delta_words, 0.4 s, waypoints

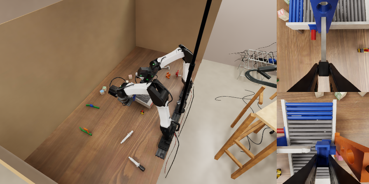R 32 919 963, -35 91 22, 51 -1 86, 20. L -83 925 797, 11 86 50, 85 18 -49, 16. Camera 1046, 0 72 70, 100 0 0

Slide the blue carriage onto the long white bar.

R left 4 up 11 near 8 tipnear 1 tipleft 1 close 20 L left 1 down 1 tipaway 0 close 16
